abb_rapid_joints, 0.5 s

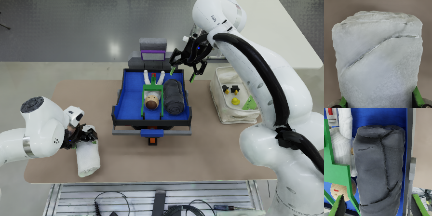R joints 29 27 -18 -61 34 72 24, 552 -106 291, -35 35 -87, -14 -94 -32, 86. L joints 0 -35 -12 -161 -21 129 -14, 339 306 84, 4 -17 -98, 28 -95 17, 72. Camera 0 2 897, 55 -3 -83, -2 -100 3
T_ROB_R: MoveAbsJ [29.2,27.4,-17.6,-61.1,34.1,72.1,23.7], vmax, fine, tool0;
T_ROB_R: g_MoveTo 85.6;
T_ROB_L: MoveAbsJ [0.2,-34.8,-11.9,-160.8,-20.8,128.6,-14.0], vmax, fine, tool0;
T_ROB_L: g_MoveTo 71.7;

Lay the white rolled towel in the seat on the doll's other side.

T_ROB_R: g_MoveTo 85.3;
T_ROB_L: MoveAbsJ [1.4,-35.7,-13.0,-160.1,-21.5,127.4,-13.6], vmax, fine, tool0;
T_ROB_L: g_MoveTo 31.6;
